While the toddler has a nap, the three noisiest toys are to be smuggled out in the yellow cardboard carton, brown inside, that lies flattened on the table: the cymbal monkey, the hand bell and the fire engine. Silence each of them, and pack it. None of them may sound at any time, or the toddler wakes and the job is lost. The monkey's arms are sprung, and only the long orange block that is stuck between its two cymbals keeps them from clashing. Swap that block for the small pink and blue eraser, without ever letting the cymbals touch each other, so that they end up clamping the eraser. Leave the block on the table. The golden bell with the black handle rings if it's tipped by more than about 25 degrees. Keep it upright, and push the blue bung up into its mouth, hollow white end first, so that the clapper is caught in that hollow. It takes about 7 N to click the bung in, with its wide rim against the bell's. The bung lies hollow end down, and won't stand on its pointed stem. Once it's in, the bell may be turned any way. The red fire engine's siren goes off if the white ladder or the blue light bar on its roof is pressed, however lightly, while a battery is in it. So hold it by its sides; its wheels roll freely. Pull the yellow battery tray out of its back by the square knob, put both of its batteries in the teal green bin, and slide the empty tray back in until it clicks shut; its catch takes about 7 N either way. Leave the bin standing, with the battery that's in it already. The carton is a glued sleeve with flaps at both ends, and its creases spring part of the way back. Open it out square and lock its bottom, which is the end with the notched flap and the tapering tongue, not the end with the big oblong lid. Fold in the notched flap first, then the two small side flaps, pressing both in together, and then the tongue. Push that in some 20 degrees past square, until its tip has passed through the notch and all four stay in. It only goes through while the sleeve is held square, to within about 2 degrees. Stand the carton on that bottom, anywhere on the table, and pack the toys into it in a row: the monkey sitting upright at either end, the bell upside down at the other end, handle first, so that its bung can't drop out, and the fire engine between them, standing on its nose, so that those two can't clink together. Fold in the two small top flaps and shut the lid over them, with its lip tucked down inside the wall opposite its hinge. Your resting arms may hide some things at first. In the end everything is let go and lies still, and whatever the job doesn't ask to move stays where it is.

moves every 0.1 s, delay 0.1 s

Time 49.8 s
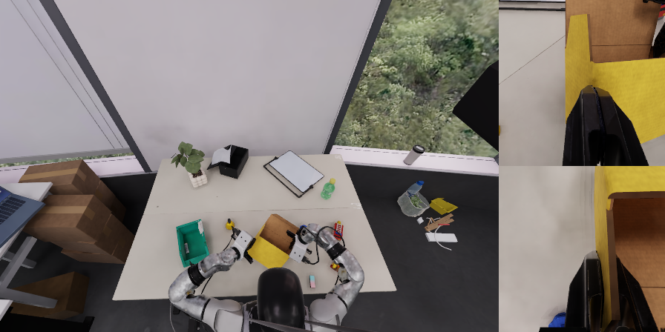C550 R544734331469595498414473544003e588697298 L506714334563551559569499428000e442702286

R505494526515490487499
R504496524515490488499
R502495524515489488499
R501494524516489488499e489485507
R500495521516489488499e491483505
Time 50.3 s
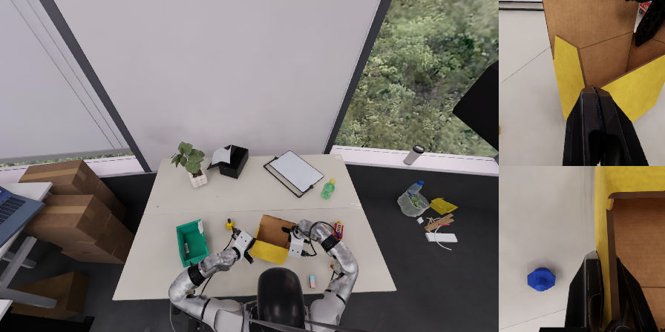C550 R545733340486598513404484521003e583692303 L507714334563551559569499428000e442702286

R501498518516489488499
R499501514515489488499
R495498514516488489499
R496498512513493493499
R499500510508498497499
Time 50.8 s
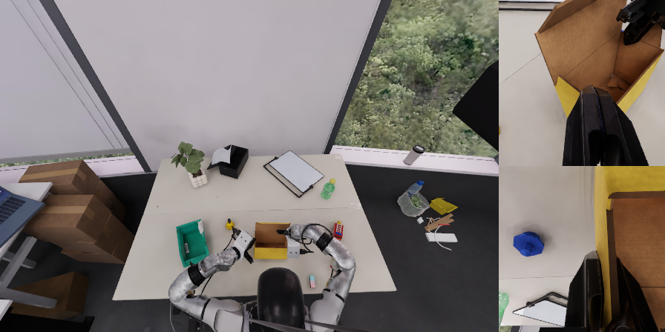C550 R544734345499595530400499501003e580689305 L507714334563551559569499427000e442702287

R501502507504501499499e499494500 L510501511
R502504506e499494500 L519502523
R502505504 L521506531
R503506503 L515512533498498502500
R503506503 L509510532498498502500
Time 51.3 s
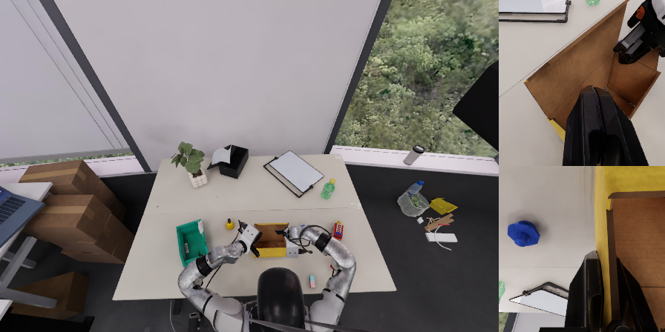C550 R543735346500594535400501499003e579687305 L514713341565549558568498426000e448704295

R503505503 L505507532
R503505503 L501506531
R503505503 L499506531
R503505503 L497508531
R503505503 L498511530
